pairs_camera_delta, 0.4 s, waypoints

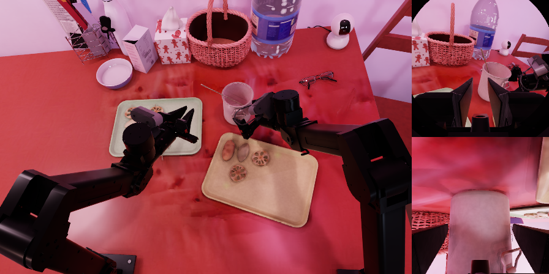R 123 -81 868, -59 -27 76, -69 66 -30, 87. L -49 -70 742, 57 -67 47, 80 33 -50, 23. Camera 778, -9 -49 -87

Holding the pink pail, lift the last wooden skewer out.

R: position x=-1 y=+0 z=-1 rotation rx=+0.4 ry=-0.4 rz=-0.5 grip=+1 | L: position x=+26 y=-43 z=+3 rotation rx=-4.3 ry=+13.0 rz=-13.0 grip=+1
